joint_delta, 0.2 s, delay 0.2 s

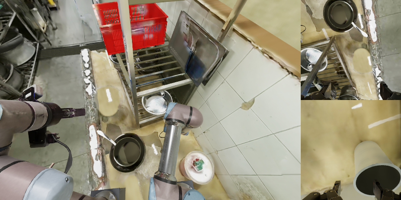R joints 71 -7 90 -183 -118 72, 580 -413 167, -1 -50 -87, 100 -4 2, 62. L joints 72 -126 111 -103 -82 -15, 377 276 972, 49 -2 -87, 1 100 -1, 88. Camera 133 -9 1432, 53 -8 -85, -8 -100 4

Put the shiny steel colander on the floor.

R521404563522589550499
